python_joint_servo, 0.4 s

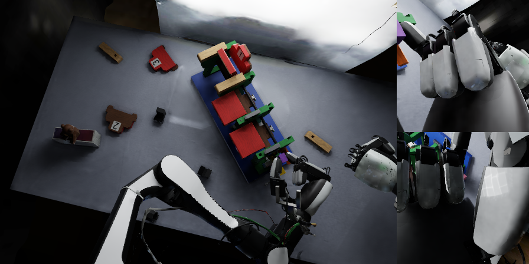R joints -76 -41 82 -41 77 -83, 446 -356 141, 32 -11 -94, -14 -99 7, 22, tips 44 98 71, 47 49 75, 26 78 11, 41 75 -2, 54 74 -18. L joints 29 -128 64 114 85 47, 360 -123 168, 58 47 -66, 65 -76 2, 14, tips 40 -91 73, 40 -50 75, 23 -72 15, 36 -75 1, 52 -72 -12. Camera 174 47 985, 24 6 -97, 25 -97 0
right.servo_j([-1.329, -0.720, 1.425, -0.709, 1.344, -1.452])
right.gripper.move(0.022)
right.move_thumb(0.044, 0.098, 0.071)
right.move_index(0.047, 0.049, 0.075)
right.move_middle(0.026, 0.078, 0.011)
right.move_ring(0.041, 0.075, -0.002)
right.move_little(0.054, 0.074, -0.018)
left.servo_j([0.511, -2.227, 1.123, 1.984, 1.477, 0.821])
left.gripper.move(0.014)
left.move_thumb(0.040, -0.091, 0.073)
left.move_index(0.040, -0.050, 0.075)
left.move_middle(0.023, -0.072, 0.015)
left.move_ring(0.036, -0.075, 0.001)
left.move_little(0.052, -0.072, -0.012)

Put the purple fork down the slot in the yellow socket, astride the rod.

right.gripper.move(0.021)
left.servo_j([0.518, -2.204, 1.139, 2.001, 1.459, 0.803])
left.gripper.move(0.000)
